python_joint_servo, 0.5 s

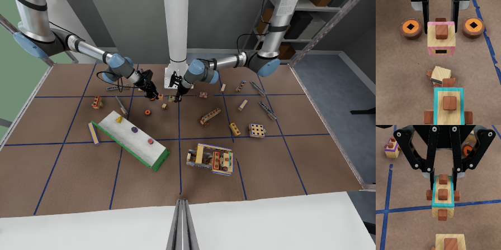R joints 23 -84 112 -40 106 -1, 314 -155 138, 12 57 -82, 99 -12 6, 31. L joints -23 -127 -97 -114 -111 17, 328 -23 114, -2 -40 -91, -99 15 -5, 32. Camera 857 1 809, -41 7 -91, 6 100 5
right.servo_j([0.408, -1.462, 1.958, -0.694, 1.844, -0.022])
right.gripper.move(0.031)
left.servo_j([-0.395, -2.224, -1.696, -1.988, -1.937, 0.302])
left.gripper.move(0.032)

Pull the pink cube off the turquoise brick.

right.gripper.move(0.000)
left.servo_j([-0.417, -2.153, -1.736, -1.990, -1.985, 0.394])
left.gripper.move(0.000)
